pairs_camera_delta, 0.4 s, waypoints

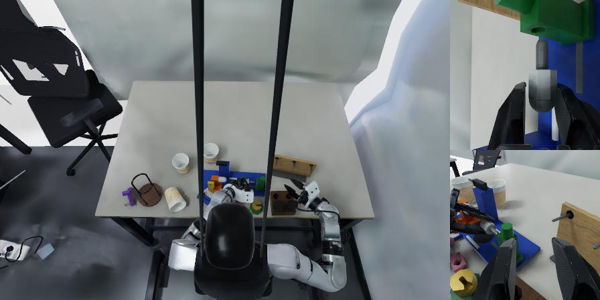R 241 128 974, -63 -55 54, 76 -56 32, 27. L 82 130 1078, 56 -32 76, -2 92 40, 22. Camera 1061, -2 -51 -86

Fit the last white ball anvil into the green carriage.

R: position x=+0 y=+1 z=+1 rotation rx=-0.4 ry=+0.1 rz=+0.0 grip=+1 | L: position x=-1 y=-2 z=+1 rotation rx=+0.5 ry=-0.7 rz=+0.1 grip=-14
